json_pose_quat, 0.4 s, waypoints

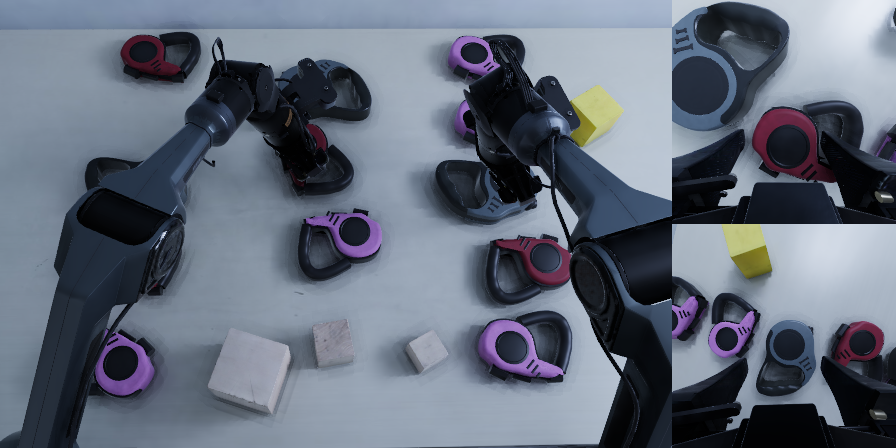R 427 -249 93, 16 -29 -94, -95 -31 -6, 99. L 497 42 23, 17 -29 -94, -85 -53 0, 99. Camera 1 5 851, 40 -2 -92, 0 -100 2
{"right": {"position": [0.427, -0.249, 0.093], "rotation": [0.071, 0.796, -0.582, 0.150], "gripper": 0.099}, "left": {"position": [0.497, 0.042, 0.023], "rotation": [0.084, 0.862, -0.478, 0.148], "gripper": 0.099}}

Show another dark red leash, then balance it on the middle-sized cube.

{"right": {"position": [0.422, -0.250, 0.093], "rotation": [0.087, 0.796, -0.580, 0.151]}, "left": {"position": [0.496, 0.039, 0.023], "rotation": [0.084, 0.858, -0.484, 0.150], "gripper": 0.044}}
